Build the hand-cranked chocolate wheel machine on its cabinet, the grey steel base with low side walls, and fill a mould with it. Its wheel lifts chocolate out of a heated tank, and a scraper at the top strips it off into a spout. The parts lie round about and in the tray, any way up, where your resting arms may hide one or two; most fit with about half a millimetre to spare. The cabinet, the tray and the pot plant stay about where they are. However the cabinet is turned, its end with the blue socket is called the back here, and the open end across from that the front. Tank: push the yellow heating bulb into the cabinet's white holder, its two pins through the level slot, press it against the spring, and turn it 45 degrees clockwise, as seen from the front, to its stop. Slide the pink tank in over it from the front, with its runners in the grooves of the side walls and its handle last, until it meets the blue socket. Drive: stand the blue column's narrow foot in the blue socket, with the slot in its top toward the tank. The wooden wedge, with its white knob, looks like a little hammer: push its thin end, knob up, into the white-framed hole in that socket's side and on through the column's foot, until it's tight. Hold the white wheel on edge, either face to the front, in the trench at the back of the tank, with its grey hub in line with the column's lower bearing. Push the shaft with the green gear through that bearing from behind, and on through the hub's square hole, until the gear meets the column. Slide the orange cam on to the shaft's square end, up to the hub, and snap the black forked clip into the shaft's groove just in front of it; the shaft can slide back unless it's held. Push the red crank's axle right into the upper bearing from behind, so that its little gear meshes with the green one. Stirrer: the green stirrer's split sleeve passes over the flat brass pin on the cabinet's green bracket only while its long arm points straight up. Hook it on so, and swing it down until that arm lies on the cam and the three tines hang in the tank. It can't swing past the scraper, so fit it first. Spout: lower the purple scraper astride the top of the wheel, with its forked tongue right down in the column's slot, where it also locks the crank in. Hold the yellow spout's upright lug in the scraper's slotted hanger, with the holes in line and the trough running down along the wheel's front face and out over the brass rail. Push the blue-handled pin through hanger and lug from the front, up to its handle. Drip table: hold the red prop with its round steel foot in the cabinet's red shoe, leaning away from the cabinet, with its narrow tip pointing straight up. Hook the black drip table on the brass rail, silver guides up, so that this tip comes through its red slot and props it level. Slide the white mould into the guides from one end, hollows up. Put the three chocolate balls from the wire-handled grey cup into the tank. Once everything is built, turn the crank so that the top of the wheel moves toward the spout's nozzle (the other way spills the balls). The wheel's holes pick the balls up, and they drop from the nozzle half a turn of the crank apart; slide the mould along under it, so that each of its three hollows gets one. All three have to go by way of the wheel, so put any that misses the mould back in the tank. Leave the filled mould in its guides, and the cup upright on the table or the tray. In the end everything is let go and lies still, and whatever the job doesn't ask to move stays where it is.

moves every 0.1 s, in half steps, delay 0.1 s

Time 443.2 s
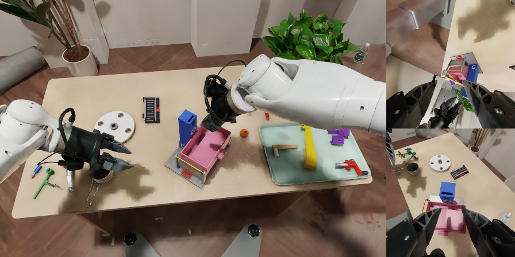C557 R513654357455586524544498590038e595571291 L459656326578563502468537587053e390593252

R560514500502492500500e540520476
R564518500502490500500e540524474
R570526500500492500500
R550518501
R550516501502496500500
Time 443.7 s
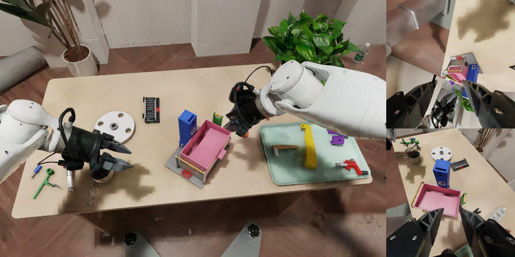C557 R528659357453586522536496593032e603574285 L459656326578563502468537587053e390593252

R560518502504490500500
R574526505502490500500
R548516505
R550518503500496500500
R560522500500490500500
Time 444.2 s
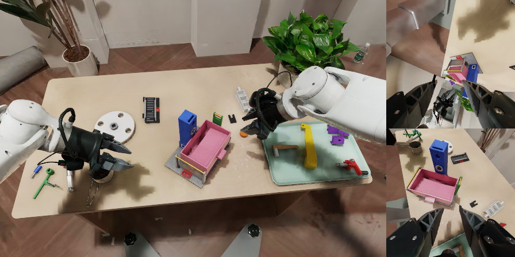C557 R541663357451585520528494596032e608577281 L459656326578563502468537587053e390593252

R576530503500492498500e521528483
R550520503e517524487
R546520501500496502500
R556524499502490502500
R574532503502492498500
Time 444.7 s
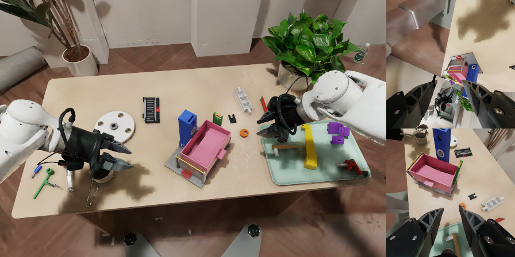C557 R555668358449585516519493598032e611581279 L459656326578563502468537587053e390593252

R550522499
R548520501500494500500
R558526502502490500500
R574534503502492498500
R548524499500494500500
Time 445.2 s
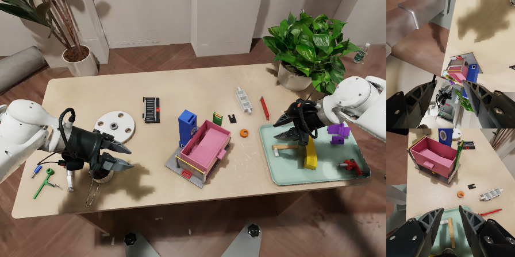C557 R570674358448584514511490599032e612584279 L459656326578563502468537587053e390593252

R548526499500494498500
R556528499500490498500
R566534500500492498500e493536510
R542524501e496530506
R532524500500496500500
